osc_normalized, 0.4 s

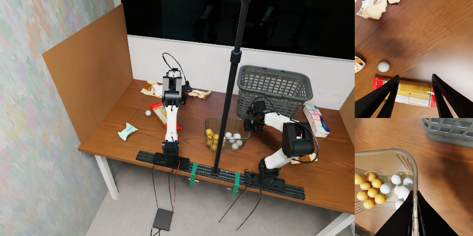R 279 -135 122, 46 26 -85, 28 -95 -13, 7. L 423 296 131, 29 -18 -94, -68 -73 -7, 60. Camera -691 41 1022, 71 18 -68, 25 -97 0

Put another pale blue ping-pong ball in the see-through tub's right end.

[-0.001, 0.003, 0.000, 0.000, 0.000, 0.000, 1.00, 0.163, 0.282, -0.103, 0.059, -0.013, 0.009, -0.22]
